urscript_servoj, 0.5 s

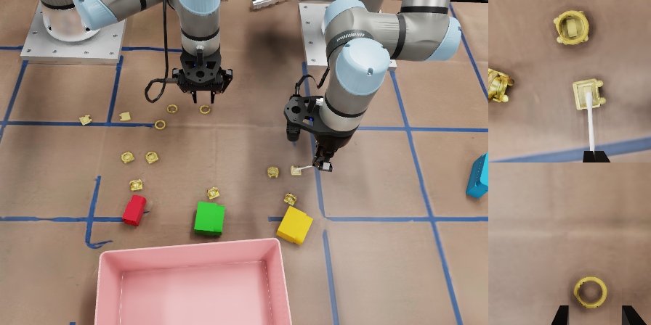R joints 127 -81 132 -142 -91 36, 254 -22 36, 0 0 -100, 1 -100 0, 36. L joints -91 -100 -126 -43 90 98, 442 232 54, 0 0 -100, -99 16 0, 2. Camera 866 16 804, -49 6 -87, 2 100 6
servoj([2.2090, -1.4119, 2.3079, -2.4764, -1.5822, 0.6313]) # right
rq_move(152) # right
servoj([-1.5913, -1.7489, -2.2071, -0.7526, 1.5721, 1.7104]) # left
rq_move(250) # left

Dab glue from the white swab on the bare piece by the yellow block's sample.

rq_move(151) # right
servoj([-1.5902, -1.6850, -2.1724, -0.8476, 1.5714, 1.7114]) # left
rq_move(255) # left
